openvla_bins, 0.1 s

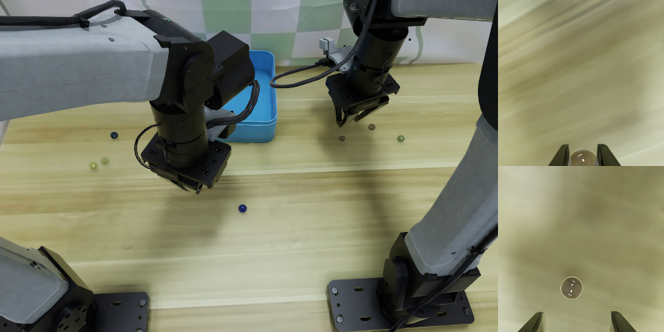R 180 -88 635, -3 51 86, 92 -31 22, 30. L -85 28 529, -4 54 84, 92 35 -18, 13. Camera 548, 2 -53 -85

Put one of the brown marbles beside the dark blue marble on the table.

128 129 130 129 128 128 79 135 133 127 128 129 131 25
